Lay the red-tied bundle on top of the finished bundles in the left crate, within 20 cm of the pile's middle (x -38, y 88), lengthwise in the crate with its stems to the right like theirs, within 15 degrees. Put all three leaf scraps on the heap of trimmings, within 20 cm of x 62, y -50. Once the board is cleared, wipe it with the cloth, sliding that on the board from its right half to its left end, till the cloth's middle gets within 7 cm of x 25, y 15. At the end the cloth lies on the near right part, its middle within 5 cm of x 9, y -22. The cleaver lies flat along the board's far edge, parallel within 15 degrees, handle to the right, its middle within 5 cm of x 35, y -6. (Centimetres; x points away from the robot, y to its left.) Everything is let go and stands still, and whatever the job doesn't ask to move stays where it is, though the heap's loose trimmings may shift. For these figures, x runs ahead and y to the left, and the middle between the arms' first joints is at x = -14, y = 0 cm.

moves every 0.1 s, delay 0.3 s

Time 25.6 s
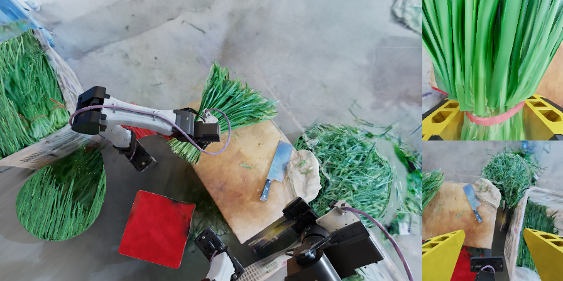C574 R569646239539586533568498426094 L489703313513596524578505438053

L520453534517495481490
L520453534517495481490
L520453534517495481490
L520453535516494481490
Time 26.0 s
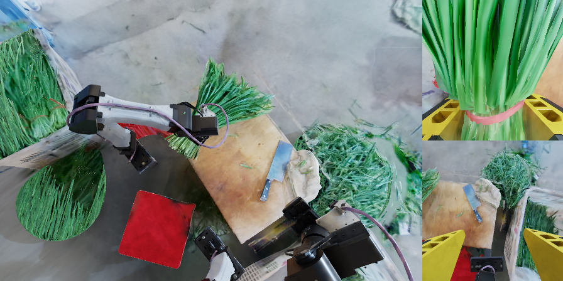C574 R569646239539586533568498426094 L487701316512596525580506440053

L521455533516495481490
L522456530516495481490
L523456528516496481490
L523457527516496481490
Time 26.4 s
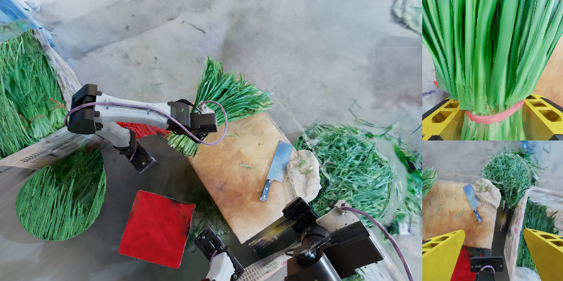C574 R569646239539586533568498426094 L486700318512596525580506441053

L523456527516496481490
L523457527516496481490
L522459527516496482490
L519468525515496486490
L514480520513496491490
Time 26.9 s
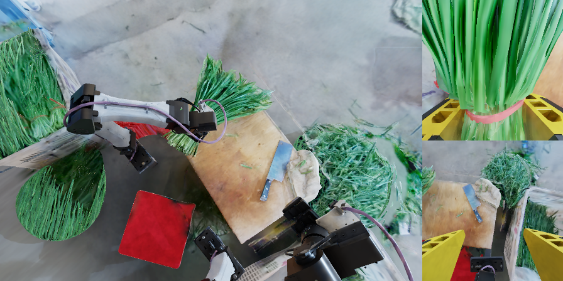C574 R569646239539586533568498426094 L486698319514596526581505441053

L508492515509497496490
L504499509506498499490
L502501506504499500490
L501502504
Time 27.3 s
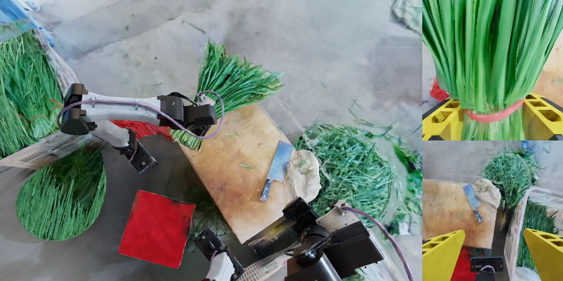C574 R569646239539586533568498426094 L491689324525590535582499443053

L501503502
L500503501
L499504500
L499504499
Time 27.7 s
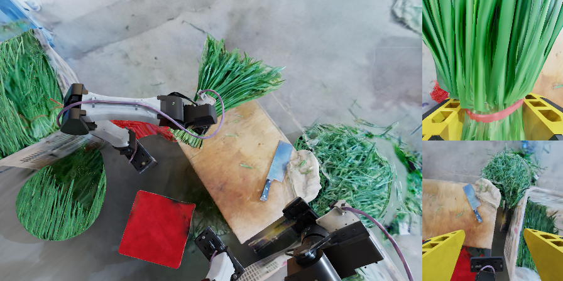C574 R569646239539586533568498426094 L492688326526588539583500444053

L499504499
L490503512500497501490
L482501524500495501490
L475500533500492500490
L469497535499491499490
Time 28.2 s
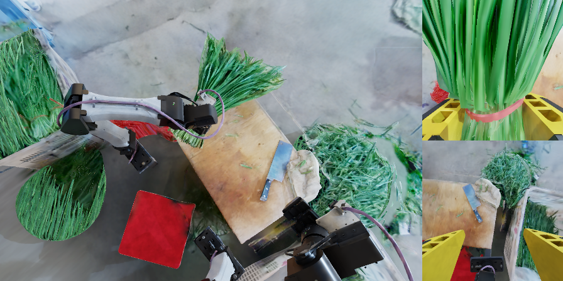C574 R569646239539586533568498426094 L492689326526588540583501444053

L469493531499492498490
L472492528499494497490
L473495525499495497490
L472498523498496497490
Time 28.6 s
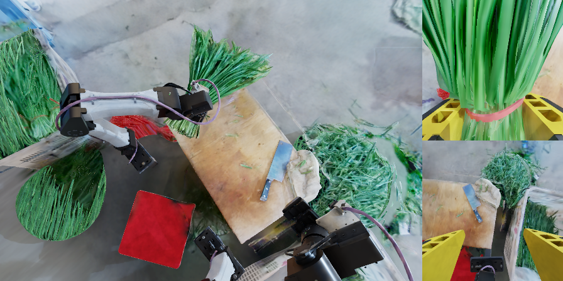C574 R569646239539586533568498426094 L484690338519588544588504453053

L473499522497496496490
L475497522497497495490
L478496522497498493490
L481496521497500492490
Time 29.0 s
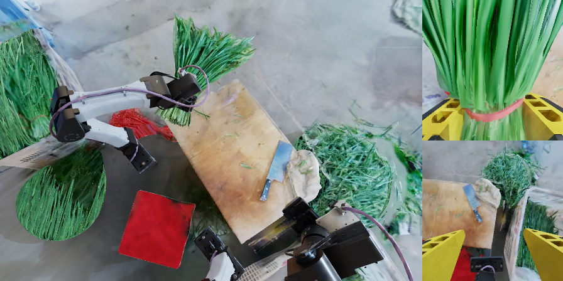C574 R569646239539586533568498426094 L472689350512587548593507463053

L483496521498500491490
L484496521498501491490
L486495521499501490490
L487494522499501489490
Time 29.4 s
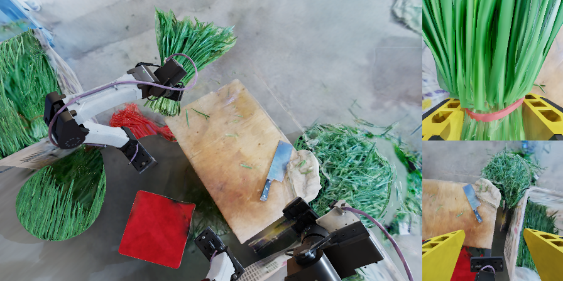C574 R569646239539586533568498426094 L460690359505588548596510473053

L488493523500500488490
L489492524501500487490
L488492524502500486490
L488492524503500486490
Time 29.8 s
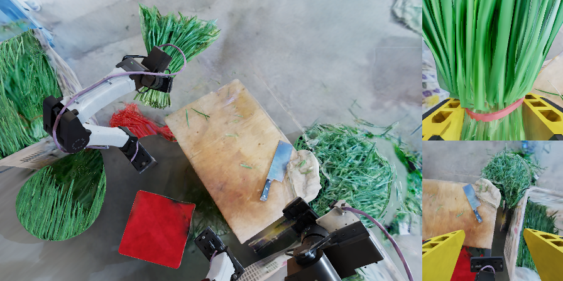C574 R569646239539586533568498426094 L447691367499588547597512480053

L489492524504500486490
L489492523504501486490
L488492523504501486490
L488493523505501486490
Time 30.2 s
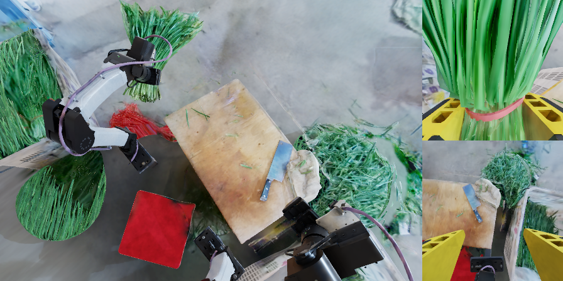C574 R569646239539586533568498426094 L434690374494589546599512489053

L487492522505502486490
L487490523507502485490
L488488524508503485490
L487487524509504485490
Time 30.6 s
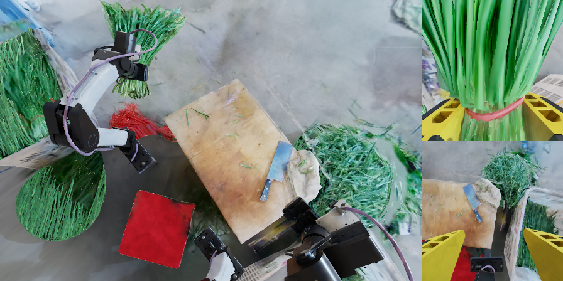C574 R569646239539586533568498426094 L420691377489589544599513499053

L486485524510504485490
L486482525511505485490
L486480526513505486490
L485478526514505486490
